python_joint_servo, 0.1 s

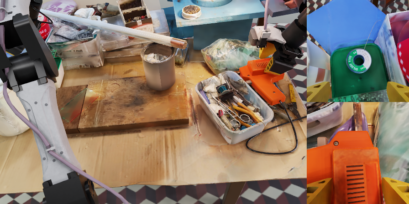R joints 1 149 145 -87 -27 -101, 490 -146 90, -3 46 -89, 98 20 7, 53. L joints 32 144 149 -75 -37 -58, 408 600 179, -8 66 -75, 99 11 -1, 61. Camera -83 -2 573, 61 24 -76, 22 -97 -12
right.servo_j([0.018, 2.598, 2.532, -1.526, -0.471, -1.771])
right.gripper.move(0.053)
left.servo_j([0.554, 2.505, 2.598, -1.318, -0.644, -1.005])
left.gripper.move(0.061)

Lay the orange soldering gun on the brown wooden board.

right.servo_j([0.014, 2.527, 2.547, -1.521, -0.511, -1.750])
right.gripper.move(0.040)
